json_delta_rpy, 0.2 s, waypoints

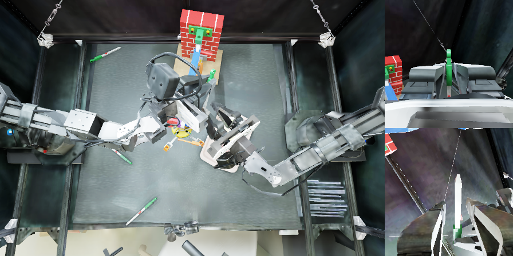R 15 -60 338, 76 63 -15, -54 75 39, 21. L 56 -56 407, 64 -75 -15, -71 -66 26, 7. Camera -165 -10 877, 23 -1 -97, -1 -100 1

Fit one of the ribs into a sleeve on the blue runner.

{"right": {"position": {"x": -6.2, "y": -3.1, "z": -0.4}, "rotation": {"roll": -0.6, "pitch": -0.9, "yaw": -0.2}, "grip": 0.37}, "left": {"position": {"x": 2.1, "y": -0.8, "z": 0.6}, "rotation": {"roll": -0.3, "pitch": 0.1, "yaw": 0.1}, "grip": 0.00}}
